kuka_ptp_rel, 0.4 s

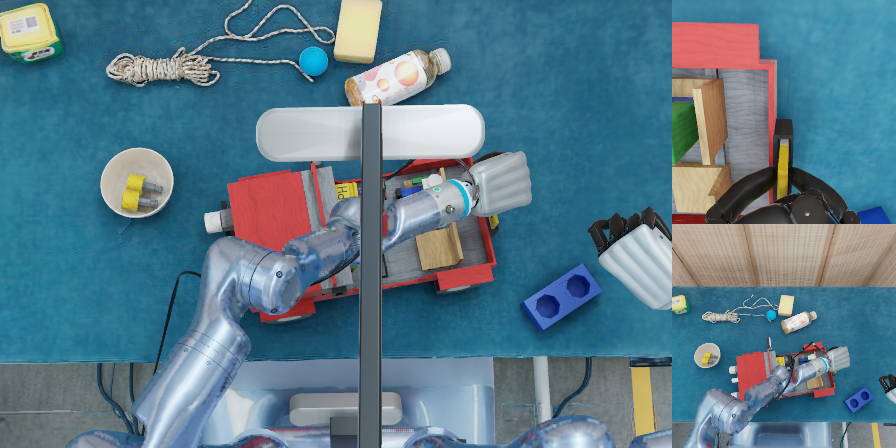R joints 15 -60 -5 -69 -118 101 -30, 319 -367 252, 46 16 -87, 36 86 35, 18, tips -29 100 107, -50 115 132, -53 87 95, -55 85 65, -70 83 53. L joints -111 -116 5 -39 58 26 17, 419 -220 98, -1 0 -100, 20 -98 0, 5, tips 17 103 106, 42 105 132, 38 76 82, 48 75 63, 62 70 51. Camera 49 14 1346, 25 0 -97, 0 -100 0

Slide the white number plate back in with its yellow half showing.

R: GRIP(23.8)
L: PTP_REL {A1 0.14, A2 -0.16, A3 0.03, A4 0.11, A5 0.03, A6 0.09, A7 0.10}
L: GRIP(0.0)
